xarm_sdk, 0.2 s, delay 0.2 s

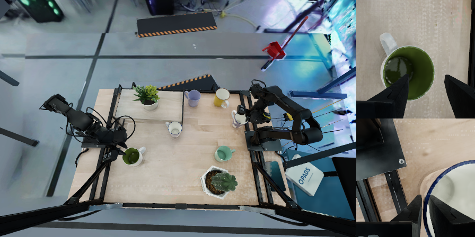R 114 -403 99, -22 12 -97, 28 96 5, 7. L -102 292 185, -29 -46 -84, -92 -10 37, 36. Camera -253 20 932, 41 0 -91, 2 -100 0
right.set_servo_cartesian([114.0, -402.6, 99.5, 176.9, -14.3, 164.4])
right.set_gripper_position(70)
left.set_servo_cartesian([-102.4, 291.5, 184.7, 156.2, -23.5, -74.0])
left.set_gripper_position(381)

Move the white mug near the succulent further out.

right.set_servo_cartesian([113.3, -403.0, 92.5, 177.3, -14.6, 164.3])
right.set_gripper_position(387)
left.set_servo_cartesian([-102.4, 291.6, 184.6, 156.3, -23.4, -74.0])
left.set_gripper_position(388)
